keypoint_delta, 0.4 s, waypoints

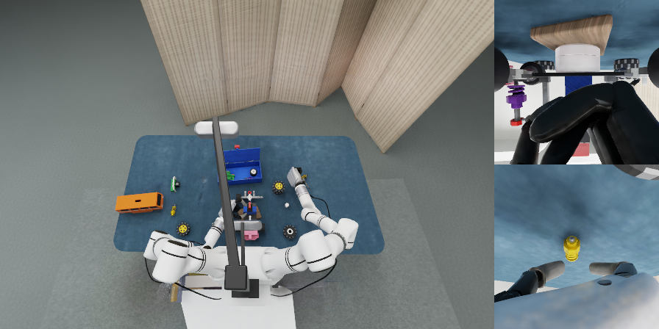R 298 1240 596, 51 77 39, -61 1 79, 30, tips -2 93 126, -16 120 151, -14 79 81, -30 80 71, -46 83 61. L -21 1209 382, 95 31 3, -3 0 100, 30, tips 0 91 123, 20 120 148, 18 80 81, 34 81 71, 54 79 71. Camera 1288, -1 88 48, 100 1 0

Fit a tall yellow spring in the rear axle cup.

R502514495517487500513487512t500500500i500500500l500500500 L498500501500502472499502532t500500501i500500500
